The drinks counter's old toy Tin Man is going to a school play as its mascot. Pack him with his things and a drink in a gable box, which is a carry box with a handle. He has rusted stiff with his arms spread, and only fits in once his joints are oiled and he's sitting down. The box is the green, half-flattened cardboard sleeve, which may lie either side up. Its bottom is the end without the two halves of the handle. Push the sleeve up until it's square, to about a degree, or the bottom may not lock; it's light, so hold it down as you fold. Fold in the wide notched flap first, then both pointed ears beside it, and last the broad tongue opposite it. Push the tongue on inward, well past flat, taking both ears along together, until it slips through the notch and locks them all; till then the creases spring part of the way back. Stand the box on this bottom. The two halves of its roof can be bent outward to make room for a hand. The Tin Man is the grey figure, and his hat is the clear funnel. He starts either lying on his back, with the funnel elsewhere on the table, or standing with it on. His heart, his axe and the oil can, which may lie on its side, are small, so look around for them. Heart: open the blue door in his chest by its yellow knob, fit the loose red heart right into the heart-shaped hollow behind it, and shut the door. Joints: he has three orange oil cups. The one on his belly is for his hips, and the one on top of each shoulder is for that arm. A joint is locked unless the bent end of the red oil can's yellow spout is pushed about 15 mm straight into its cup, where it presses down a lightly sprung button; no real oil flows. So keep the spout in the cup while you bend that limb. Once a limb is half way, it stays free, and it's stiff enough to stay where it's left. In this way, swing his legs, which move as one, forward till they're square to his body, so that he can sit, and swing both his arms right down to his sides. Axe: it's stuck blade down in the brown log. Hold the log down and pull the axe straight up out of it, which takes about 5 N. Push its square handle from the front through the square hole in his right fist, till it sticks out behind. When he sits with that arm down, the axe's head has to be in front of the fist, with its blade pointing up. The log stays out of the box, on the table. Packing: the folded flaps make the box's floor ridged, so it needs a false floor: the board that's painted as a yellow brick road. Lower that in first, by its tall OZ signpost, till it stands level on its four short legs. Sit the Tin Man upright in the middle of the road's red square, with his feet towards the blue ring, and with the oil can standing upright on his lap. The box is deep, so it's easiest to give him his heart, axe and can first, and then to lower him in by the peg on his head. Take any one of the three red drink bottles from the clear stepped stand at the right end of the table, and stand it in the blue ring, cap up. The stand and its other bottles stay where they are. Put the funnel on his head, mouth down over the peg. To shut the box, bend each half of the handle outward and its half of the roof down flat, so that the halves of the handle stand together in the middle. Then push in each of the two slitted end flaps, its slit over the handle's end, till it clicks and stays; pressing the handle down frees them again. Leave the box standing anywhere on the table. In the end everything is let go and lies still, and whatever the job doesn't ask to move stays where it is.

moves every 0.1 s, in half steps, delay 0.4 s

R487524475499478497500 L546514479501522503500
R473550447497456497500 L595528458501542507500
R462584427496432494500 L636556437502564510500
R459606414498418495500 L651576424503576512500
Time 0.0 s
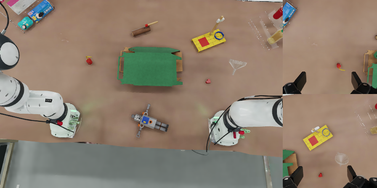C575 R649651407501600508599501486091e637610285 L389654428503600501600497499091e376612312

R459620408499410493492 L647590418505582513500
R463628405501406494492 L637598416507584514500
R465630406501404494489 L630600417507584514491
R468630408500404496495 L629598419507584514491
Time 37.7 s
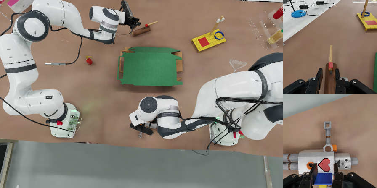C575 R507753277500600496406501534037e603617285 L497747447575559531538499408029e381653362

R509494504
R509494504
R509494504
R509494504
R509494504
R507492503
R505492502
R504494502
R504494502
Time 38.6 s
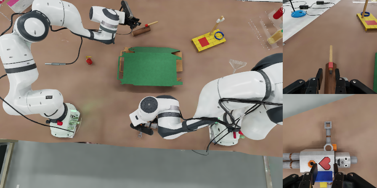C575 R508753277501600496406502534037e604617284 L497747447575559531538499408029e381653362

R504496502
R504496502
R504498502
R504498502
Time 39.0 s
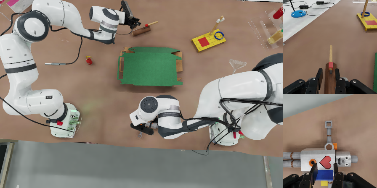C575 R508752277501600496406502533037e605616284 L497747447575559531538499408029e381653362

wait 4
R514476519502500501493
R523454538504500502493
R528458565505500502478
R534472582505500502482
R529490567504500500486
R523530547504500500484
R511564529504500502488
R502562516504498502491
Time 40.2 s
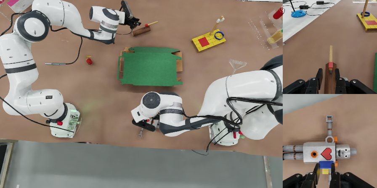C575 R511747284500600498406501533017e609614283 L497747447575559531538499408029e381653362

R486550496
R474532480
R464518467502502505500
R460510456504502506500
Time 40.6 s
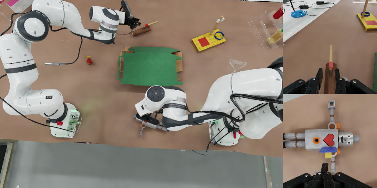C575 R516751290502600499406502533000e611614283 L497747447575559531538499408029e381653362

R458508456504502506500
R459510460502502505500
R462514462
R462514466
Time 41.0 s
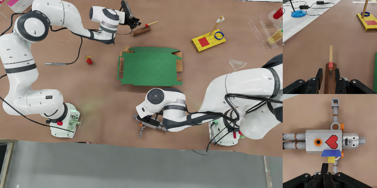C575 R516753287503600499405503532000e609614284 L497747447575559531538499408029e381653362

R467514477
R470516483
R474498491
R475478493
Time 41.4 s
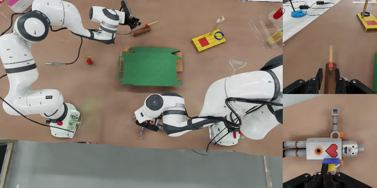C575 R514753282502600500405502532000e609615283 L497747447575559531538499408029e381653362

R475488491
R479500489
R483516484
R482526481
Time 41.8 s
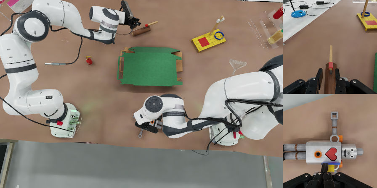C575 R513752280501600500405501532000e608615283 L497747447575559531538499408029e381653362

R480530480
R478530480
R474528480
R473530482
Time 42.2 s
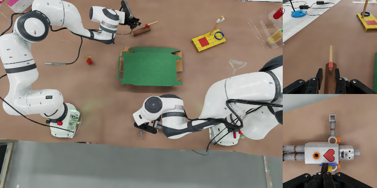C575 R512751279501600499405501531000e608615283 L497747447575559531538499408029e381653362

R476528485
R476528490
R477528492
R475530493
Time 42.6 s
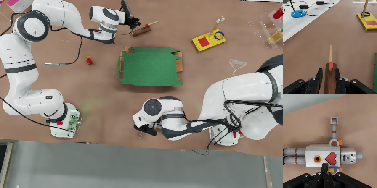C575 R512753277501600500405501532000e607615283 L497747447575559531538499408029e381653362

R475532491
R475536491
R475538491
R476540494
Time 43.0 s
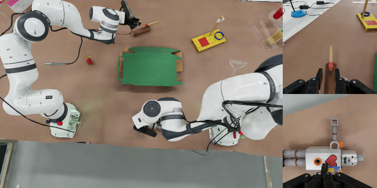C575 R512753276502600500405502532000e606616283 L497747447575559531538499408029e381653362

R478542495
R479544497
R480542500
R481538503
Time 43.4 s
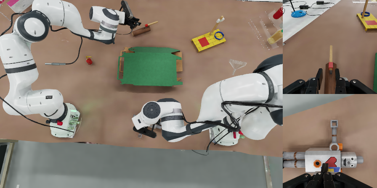C575 R511754275501600500405501531000e605616283 L497747447575559531538499408029e381653362

R482534505
R484530506
R483528508
R483526508
